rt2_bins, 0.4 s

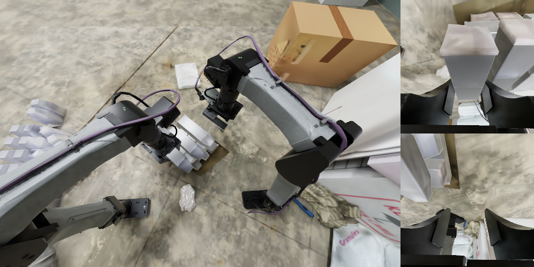R 311 -140 173, 1 0 -100, 73 -69 1, 71. L 201 87 149, 3 -3 -100, 72 -69 5, 49. Camera 96 -5 613, 37 -5 -93, -6 -100 3

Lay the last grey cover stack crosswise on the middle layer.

0 128 128 128 128 128 128 44 133 123 123 131 128 129 151
